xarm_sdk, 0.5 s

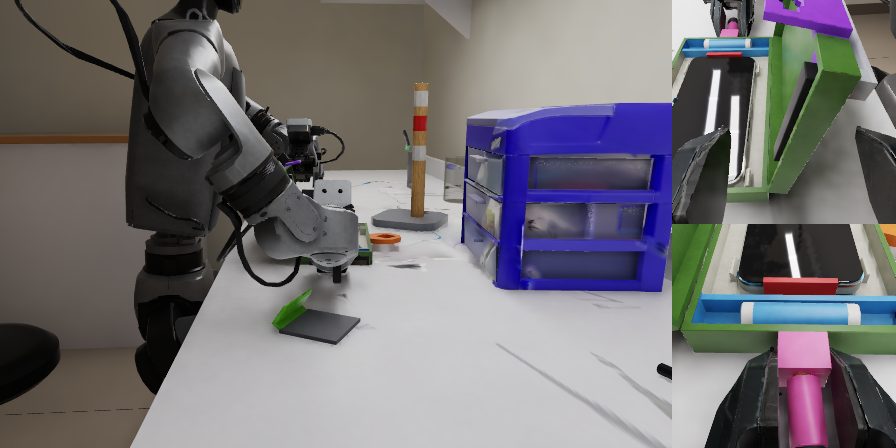R 177 -133 13, 15 89 -43, 99 -16 0, 22. L 143 91 91, -16 -93 -34, -99 16 0, 56. Camera 85 -795 208, 14 97 -21, 99 -14 0
right.set_servo_cartesian([177.3, -132.9, 13.4, 180.0, -64.8, 80.6])
right.set_gripper_position(233)
left.set_servo_cartesian([143.0, 91.0, 91.5, 179.2, -70.4, -98.7])
left.set_gripper_position(601)

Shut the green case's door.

right.set_servo_cartesian([177.4, -133.0, 13.4, 180.1, -64.8, 80.4])
right.set_gripper_position(0)
left.set_servo_cartesian([184.2, 69.2, 96.0, 179.0, -70.1, -99.0])
left.set_gripper_position(595)
